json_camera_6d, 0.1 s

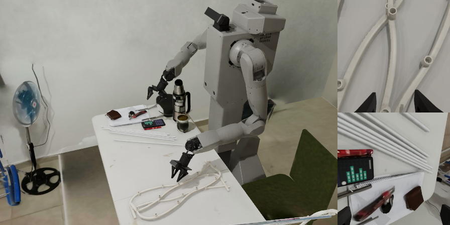R -106 -86 2209, -50 81 31, -79 -28 -54, 89. L 39 378 1827, -46 89 7, -71 -41 58, 38. Camera 1421, 0 -83 -56
{"right": {"position": [-0.106, -0.086, 2.209], "rotation": [0.353, 0.513, -0.783, -0.793, -0.280, -0.541], "gripper": 0.089}, "left": {"position": [0.039, 0.378, 1.827], "rotation": [-0.542, -0.214, -0.813, -0.706, -0.408, 0.578], "gripper": 0.038}}

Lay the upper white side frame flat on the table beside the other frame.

{"right": {"position": [-0.106, -0.086, 2.209], "rotation": [0.353, 0.513, -0.783, -0.793, -0.280, -0.541], "gripper": 0.089}, "left": {"position": [0.020, 0.401, 1.816], "rotation": [-0.534, -0.226, -0.815, -0.706, -0.411, 0.576], "gripper": 0.037}}
